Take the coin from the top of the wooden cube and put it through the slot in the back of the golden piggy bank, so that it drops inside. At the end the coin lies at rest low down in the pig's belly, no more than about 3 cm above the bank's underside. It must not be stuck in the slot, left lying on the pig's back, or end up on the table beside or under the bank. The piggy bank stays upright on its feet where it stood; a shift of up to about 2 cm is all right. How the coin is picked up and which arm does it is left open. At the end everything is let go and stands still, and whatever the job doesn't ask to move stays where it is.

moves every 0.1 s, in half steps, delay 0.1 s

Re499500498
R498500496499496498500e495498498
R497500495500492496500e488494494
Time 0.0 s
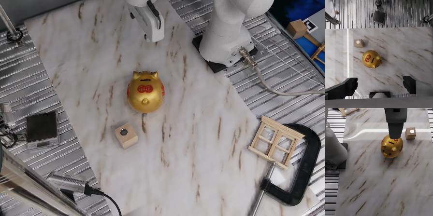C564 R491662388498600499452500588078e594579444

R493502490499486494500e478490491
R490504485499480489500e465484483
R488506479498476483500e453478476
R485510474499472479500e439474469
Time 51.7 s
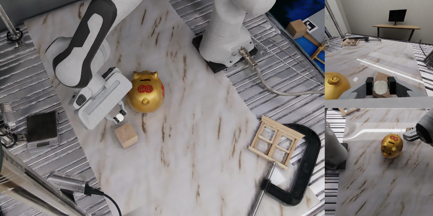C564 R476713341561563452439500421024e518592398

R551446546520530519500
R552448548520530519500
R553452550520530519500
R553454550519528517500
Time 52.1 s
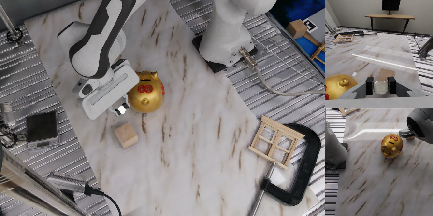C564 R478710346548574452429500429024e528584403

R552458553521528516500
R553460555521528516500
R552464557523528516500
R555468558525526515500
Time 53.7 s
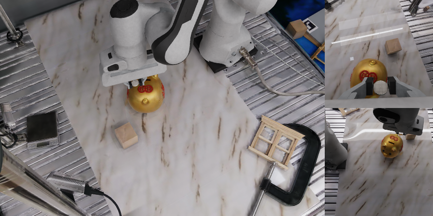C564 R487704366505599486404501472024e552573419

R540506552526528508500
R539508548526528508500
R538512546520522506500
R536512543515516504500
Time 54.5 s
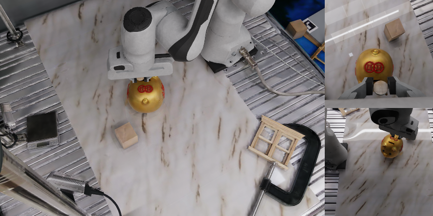C564 R490708373500600503401500488024e553573419

R528516531507506501500
R526512525504504500500
R524510522
R523506520
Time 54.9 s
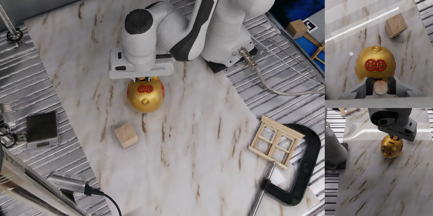C564 R491709374500600505401501490024e552573419

R521506521
R521504521
R519502517
R515498513
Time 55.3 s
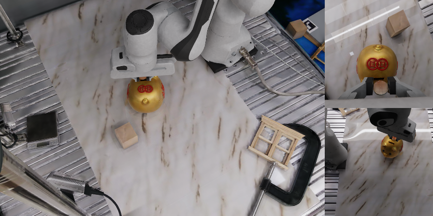C564 R492710375501600506400502491024e552573419

R509494509
R504492505
R501492502
R498494501
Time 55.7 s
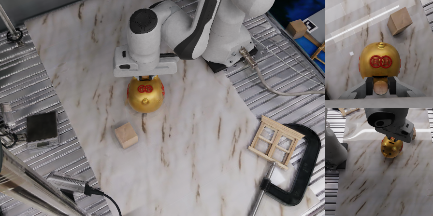C564 R494710377500600506400501491024e553573420

hold
hold
hold
hold
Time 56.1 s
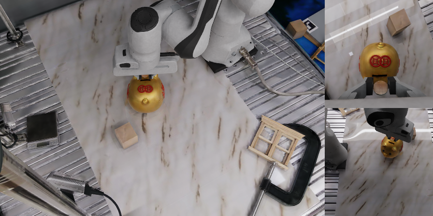C564 R494710377500600506400500491024e554572420

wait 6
R500508500
R500514500
R500518500
R497518499
R496518497
R495516494
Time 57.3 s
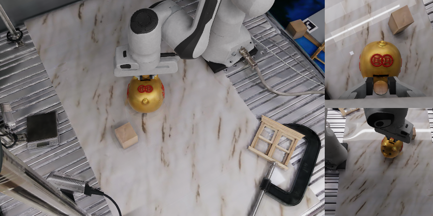C564 R494711378501600507400501490024e553573420

R495516494
R494514492
R494514492
R494514492
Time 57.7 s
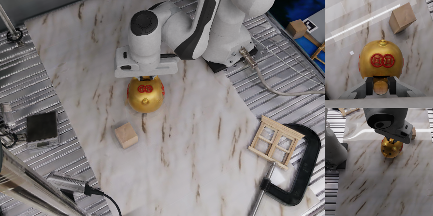C564 R494713378501600507400502490024e551573419

R494514492
R494514492
R494514492
R494514492
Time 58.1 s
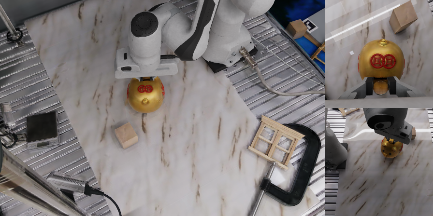C564 R495714378501600507400501490024e550573418

R494510492
R494510492
R494510492
R494510492
R494510492
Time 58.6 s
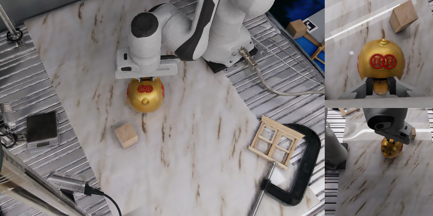C564 R494714378500600507400501490024e550573418

R495510494
R497510495
R497510495
R500510496
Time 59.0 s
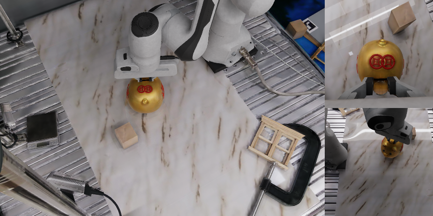C564 R494714377499600506400500491024e549573418

R500510496
R500510496
R500510496
R500510496
R500510496
R500510496
R500510496
R499502498
R500494500
R499486498
R498480496
R498480496
R498480496
R499480498
R502482499
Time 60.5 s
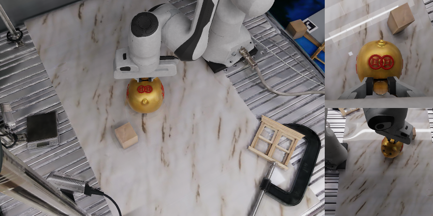C564 R493714377499600506400500491024e550573418

R503482501
R503484501
R504488500
R504494500
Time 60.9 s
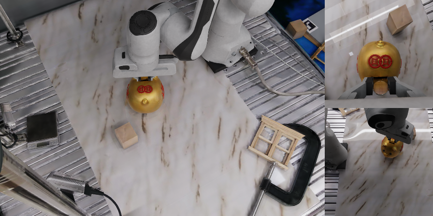C564 R493712377500600506400500492024e551573418

hold
R503504501
R504504503
R502504504
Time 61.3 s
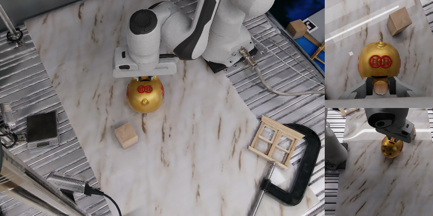C564 R493711376500600506400500491024e552573419

R502504504
R501504502
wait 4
R499506498
R498508496
R498510496
R498514496
R496516497
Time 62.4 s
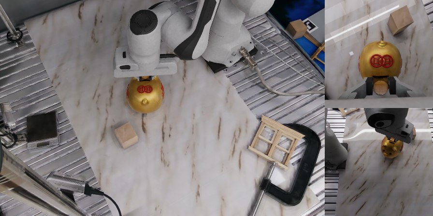C564 R494712377500600506400501491024e552573419

R496516497
R496516495
R493516495
R493516495
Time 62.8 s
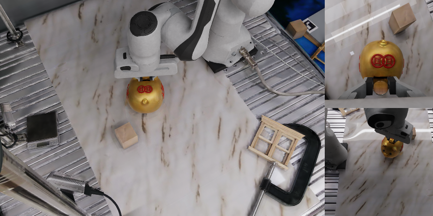C564 R494713377501600507400502491024e551573418

R493516495
R493516495
R493516495
R493514495
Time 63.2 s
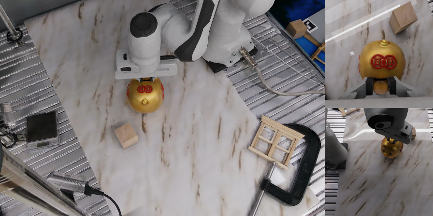C564 R495714377502600506400502491024e550573418

R491512495
R491512495
R491512495
R491510495
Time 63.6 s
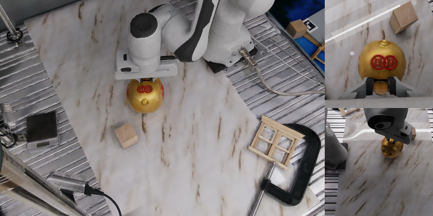C564 R495715377502600506400502491024e549573417

R491508495
R492506497
R493504499
R493502499
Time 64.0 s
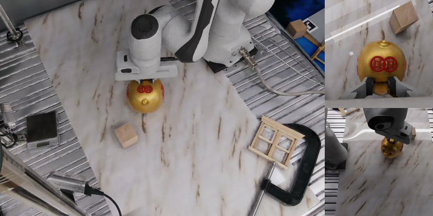C564 R494716376500600506400501490024e548574417

R493500499
R495498498
hold
hold
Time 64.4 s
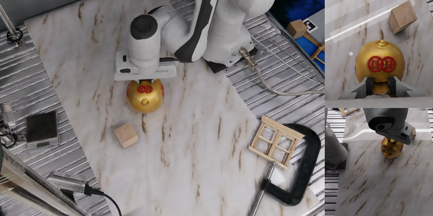C564 R494716376500600506400500491024e547574416

hold
hold
hold
R503500501500502500517
R503500501500502500517
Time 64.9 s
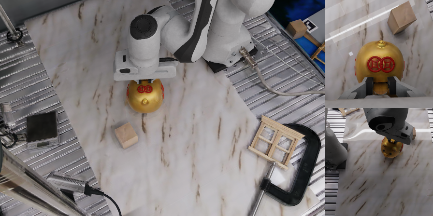C564 R493716376500600506400500491027e547574416

R503500501500502500510
hold
hold
hold
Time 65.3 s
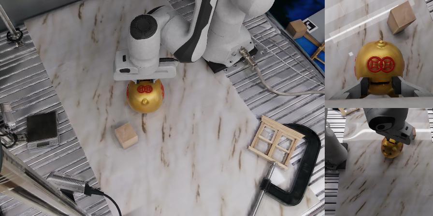C564 R493716376500600506400500492038e547574416

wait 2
R503492501
R503484501
R503452501
R503420501
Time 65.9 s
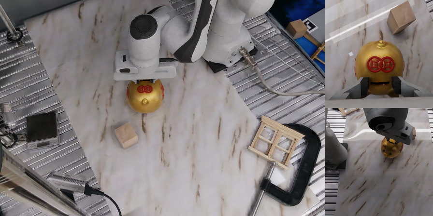C564 R493715376500600506400500492038e549574417

R503384501
R505358497
R510384497
R515422499
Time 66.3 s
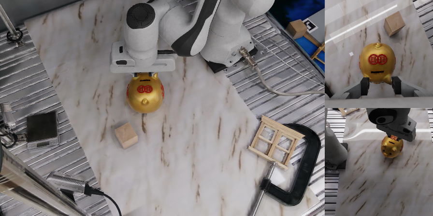C564 R492703376500600507400500494038e558572423

R516460501
R519484502498494496500
R519494502500496496500
R519494502500496496500
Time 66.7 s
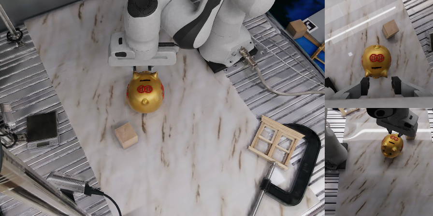C564 R492696376498600506400498493038e566572427

R513492500
R509492500
R504494500
R503496501
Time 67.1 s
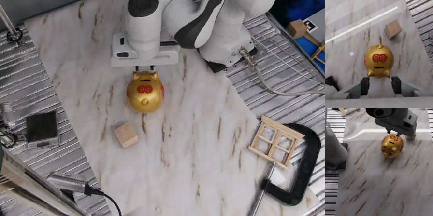C564 R493696376500600506400500492038e567572428

hold
hold
hold
hold
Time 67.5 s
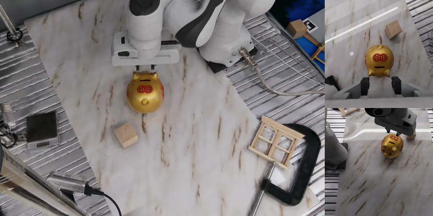C564 R494695376499600506400500492038e568572429

hold
hold
hold
hold
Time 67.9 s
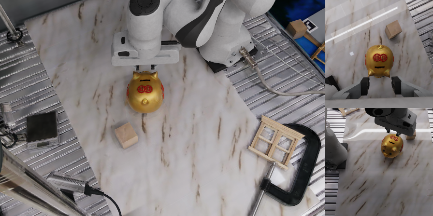C564 R494695376499600506400500492038e568572429

hold
hold
hold
hold
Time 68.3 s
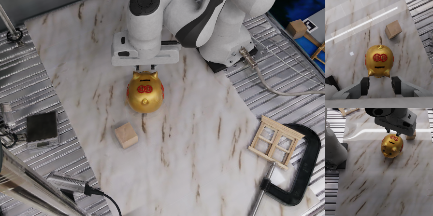C564 R494695376499600506400500492038e568572429

hold
hold
hold
hold
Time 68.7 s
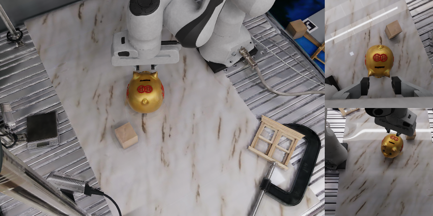C564 R494695376499600506400500492038e568572429

done
